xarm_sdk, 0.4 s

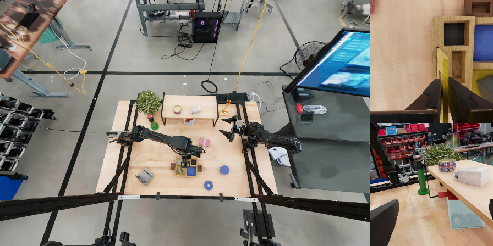R 68 -224 207, 30 95 -2, 95 -30 -11, 80. L -112 -2 125, 0 -16 -99, -100 4 -1, 4. Camera -302 11 1037, 42 1 -91, 1 -100 0
right.set_servo_cartesian([67.7, -223.6, 206.8, -98.4, -83.9, -9.0])
right.set_gripper_position(850)
left.set_servo_cartesian([-112.4, -2.0, 124.6, -179.7, -9.5, -92.3])
left.set_gripper_position(39)

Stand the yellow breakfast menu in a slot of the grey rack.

right.set_servo_cartesian([67.5, -223.5, 206.7, -98.8, -83.9, -8.6])
left.set_servo_cartesian([-117.3, 9.2, 130.4, -179.7, -9.7, -93.1])
left.set_gripper_position(0)
